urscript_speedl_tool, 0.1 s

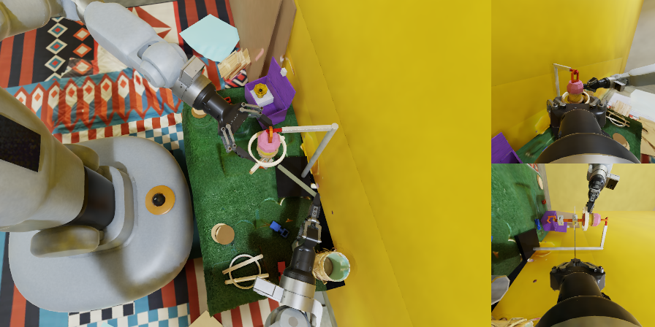R 169 643 153, 29 -1 96, 0 -100 -1, 1. L 50 596 260, 78 31 -55, -58 1 -82, 88. Camera 848, 0 94 35, 100 0 0

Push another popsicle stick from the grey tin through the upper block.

speedl(in_tool([0.016, 0.000, 0.010, 0.00, 0.00, 0.00]), a=5) # right
rq_move(255) # right
speedl(in_tool([0.000, 0.000, 0.000, 0.00, 0.00, 0.00]), a=5) # left
rq_move(61) # left
